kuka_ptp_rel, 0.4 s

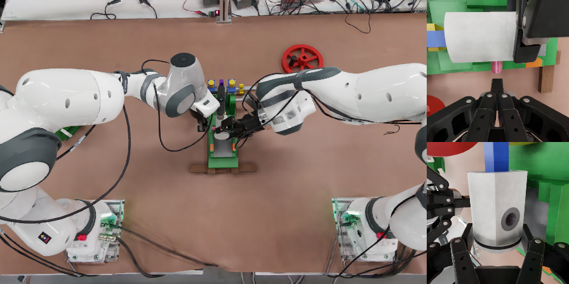R joints 34 20 20 -130 108 149 -46, 306 16 117, -10 80 -59, -8 -60 -80, 60. L joints -37 15 -11 -125 -15 138 54, 334 81 118, -18 -12 -98, -98 3 18, 0. Camera -47 30 1042, 33 2 -94, -1 -100 -3

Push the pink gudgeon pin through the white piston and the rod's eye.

R: PTP_REL {A1 -0.05, A2 0.01, A3 0.04, A4 0.00, A5 0.00, A6 0.00, A7 0.00}
R: GRIP(19.4)
L: PTP_REL {A1 -0.22, A2 0.76, A3 -0.01, A4 0.89, A5 0.24, A6 -0.06, A7 -0.39}
L: GRIP(0.2)
